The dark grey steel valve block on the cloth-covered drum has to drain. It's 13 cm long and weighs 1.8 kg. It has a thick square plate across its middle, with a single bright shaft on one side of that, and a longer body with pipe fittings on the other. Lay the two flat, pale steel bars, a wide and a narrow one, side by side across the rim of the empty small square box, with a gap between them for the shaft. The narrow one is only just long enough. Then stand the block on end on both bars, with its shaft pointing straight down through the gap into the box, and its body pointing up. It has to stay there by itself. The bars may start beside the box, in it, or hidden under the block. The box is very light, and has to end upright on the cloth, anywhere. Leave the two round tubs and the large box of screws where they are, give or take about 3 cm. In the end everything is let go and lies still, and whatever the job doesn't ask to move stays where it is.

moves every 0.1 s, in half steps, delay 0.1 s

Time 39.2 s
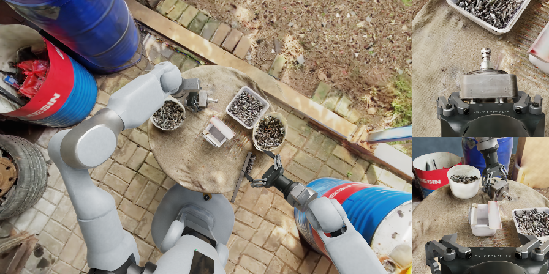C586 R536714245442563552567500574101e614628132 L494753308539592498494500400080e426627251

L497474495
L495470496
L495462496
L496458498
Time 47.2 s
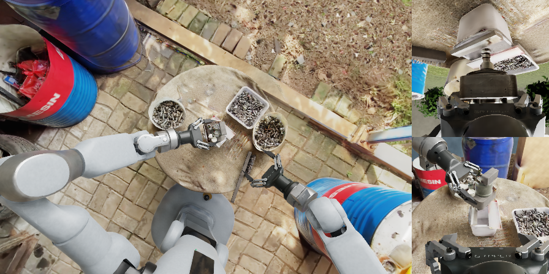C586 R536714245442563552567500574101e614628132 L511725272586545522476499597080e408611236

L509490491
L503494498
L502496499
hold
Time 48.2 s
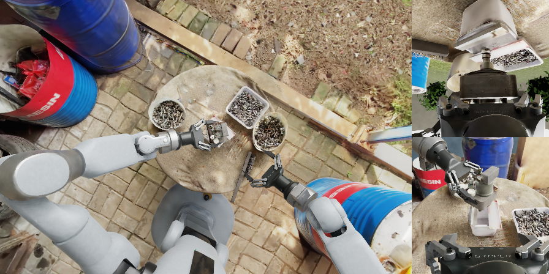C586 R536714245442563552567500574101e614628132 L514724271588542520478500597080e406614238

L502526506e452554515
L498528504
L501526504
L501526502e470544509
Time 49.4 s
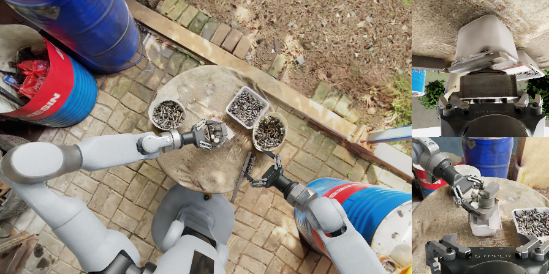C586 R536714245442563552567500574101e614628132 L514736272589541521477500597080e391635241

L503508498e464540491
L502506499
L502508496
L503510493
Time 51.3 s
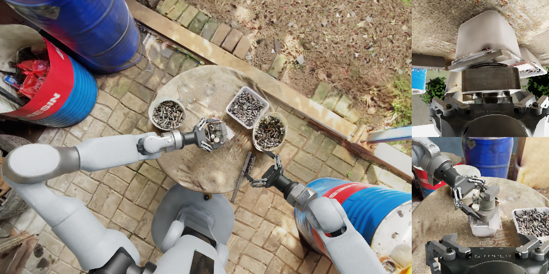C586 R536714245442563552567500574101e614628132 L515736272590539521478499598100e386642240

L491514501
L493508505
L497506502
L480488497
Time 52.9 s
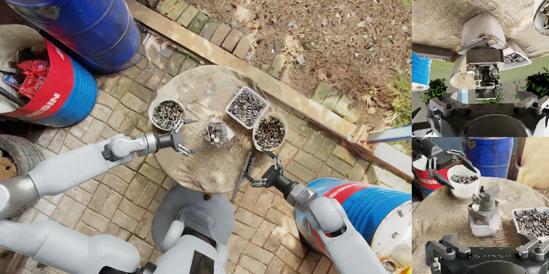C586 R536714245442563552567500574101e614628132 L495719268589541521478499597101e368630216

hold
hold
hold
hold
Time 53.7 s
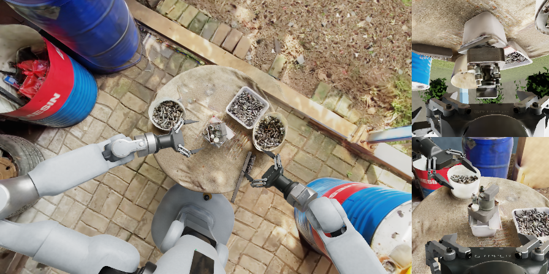C586 R536714245442563552567500574101e614628132 L495719268589541521478499598101e368630216

hold
hold
hold
hold
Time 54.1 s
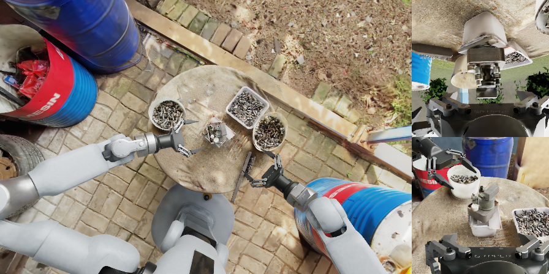C586 R536714245442563552567500574101e614628132 L495719268589541521478499598101e368630216

done
